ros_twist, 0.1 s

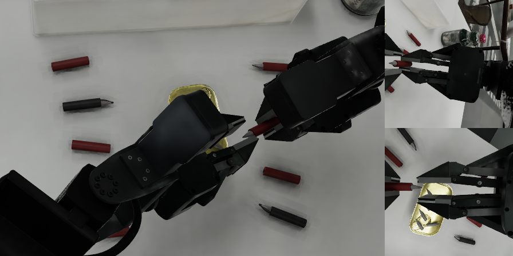R 456 -77 90, -5 36 -93, 89 43 13, 11. L 429 -22 113, 44 -79 -43, -87 -49 0, 17. Camera 179 175 856, 33 -19 -93, -8 -98 17

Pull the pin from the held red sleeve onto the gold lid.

right_twist: {linear: {x: -0.002, y: 0.004, z: 0.002}, angular: {x: 0.00, y: 0.00, z: 0.00}}
right_gripper: {position: 0.000}
left_twist: {linear: {x: 0.011, y: -0.032, z: -0.012}, angular: {x: 0.00, y: 0.00, z: 0.00}}
left_gripper: {position: 0.018}
